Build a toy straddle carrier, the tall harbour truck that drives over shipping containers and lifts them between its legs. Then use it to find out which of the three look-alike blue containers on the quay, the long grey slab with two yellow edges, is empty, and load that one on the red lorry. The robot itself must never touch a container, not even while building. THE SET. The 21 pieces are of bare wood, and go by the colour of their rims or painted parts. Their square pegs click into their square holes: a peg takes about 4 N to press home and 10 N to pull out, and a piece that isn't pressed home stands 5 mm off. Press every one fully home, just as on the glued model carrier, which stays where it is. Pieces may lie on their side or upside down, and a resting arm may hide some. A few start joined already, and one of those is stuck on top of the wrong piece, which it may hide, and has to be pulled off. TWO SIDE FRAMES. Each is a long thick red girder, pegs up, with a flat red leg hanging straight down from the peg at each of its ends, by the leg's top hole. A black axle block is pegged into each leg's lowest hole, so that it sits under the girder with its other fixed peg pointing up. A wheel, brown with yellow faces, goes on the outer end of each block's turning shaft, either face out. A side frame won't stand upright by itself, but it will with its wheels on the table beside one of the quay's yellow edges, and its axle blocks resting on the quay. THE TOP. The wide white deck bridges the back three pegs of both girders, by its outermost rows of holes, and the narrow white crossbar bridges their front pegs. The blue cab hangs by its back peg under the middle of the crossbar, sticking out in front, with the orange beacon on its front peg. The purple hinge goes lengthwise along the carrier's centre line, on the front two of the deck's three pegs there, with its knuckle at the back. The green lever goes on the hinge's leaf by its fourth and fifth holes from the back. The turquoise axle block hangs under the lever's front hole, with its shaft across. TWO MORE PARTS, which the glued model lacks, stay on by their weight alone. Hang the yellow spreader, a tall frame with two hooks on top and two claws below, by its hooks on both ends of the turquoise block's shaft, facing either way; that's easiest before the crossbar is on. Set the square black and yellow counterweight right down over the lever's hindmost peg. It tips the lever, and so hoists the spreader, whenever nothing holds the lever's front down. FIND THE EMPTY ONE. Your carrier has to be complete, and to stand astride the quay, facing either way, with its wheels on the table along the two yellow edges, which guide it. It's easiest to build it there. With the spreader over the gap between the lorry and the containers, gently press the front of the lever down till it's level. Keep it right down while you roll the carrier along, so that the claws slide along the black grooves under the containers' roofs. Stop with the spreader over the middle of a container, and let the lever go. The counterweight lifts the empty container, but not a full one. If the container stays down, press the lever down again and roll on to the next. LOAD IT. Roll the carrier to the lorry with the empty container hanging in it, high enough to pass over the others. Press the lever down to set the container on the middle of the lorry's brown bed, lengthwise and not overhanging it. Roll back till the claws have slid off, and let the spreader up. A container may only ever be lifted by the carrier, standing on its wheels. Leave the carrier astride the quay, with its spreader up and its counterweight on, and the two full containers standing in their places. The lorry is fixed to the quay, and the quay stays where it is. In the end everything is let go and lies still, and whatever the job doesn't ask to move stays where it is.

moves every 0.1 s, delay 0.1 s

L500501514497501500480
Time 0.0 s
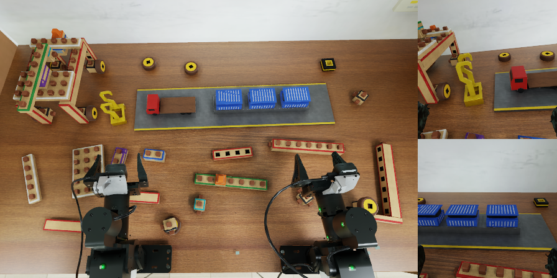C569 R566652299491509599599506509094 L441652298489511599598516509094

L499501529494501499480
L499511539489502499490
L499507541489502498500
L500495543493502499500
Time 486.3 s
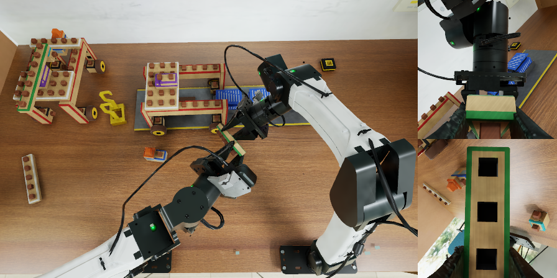C569 R510657314428566478564551442031 L514631295558516580565551443031

L500500500500500500470
L500500500500500500470
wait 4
R500500500500500500508
hold
R500500500500500500523
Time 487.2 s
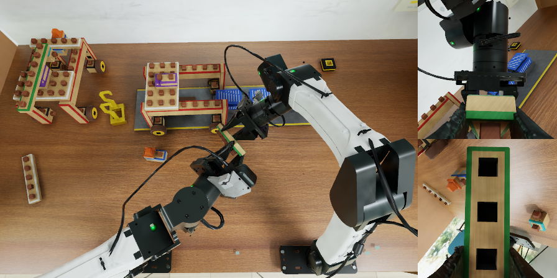C569 R510657314428566478564551442031 L514631295558516580565551443031

R500500500500500500523
R500500500500500500512
hold
hold
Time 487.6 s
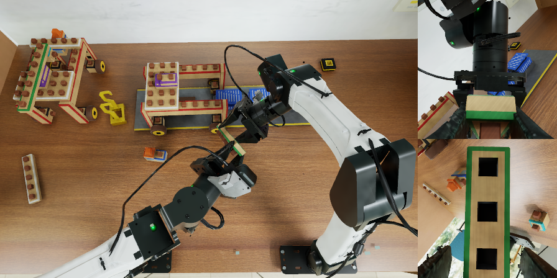C569 R510657314428566478564551442053 L514631295558516580565551443031

hold
R510491502
R519483505
R525478507500500500500
R529479511
R526483510
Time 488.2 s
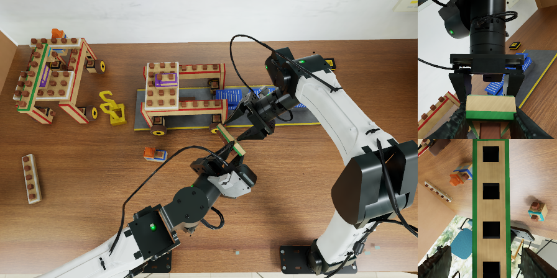C569 R515650315428566477563549440053 L514631295558516580565551443031

R522486508503499501500
R515493505 L497502495497501505490
R510498503 L493505491494502510490
R506501501 L491511489491503516490
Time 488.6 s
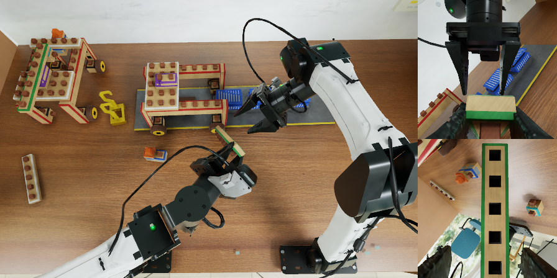C569 R519646317427566479563551442053 L513634295557522579561553441031

R505502500 L492512488489503518490
R506502500 L491517487487503522490
R506502500 L489520487485503525490
R505502500 L490521486485504525490
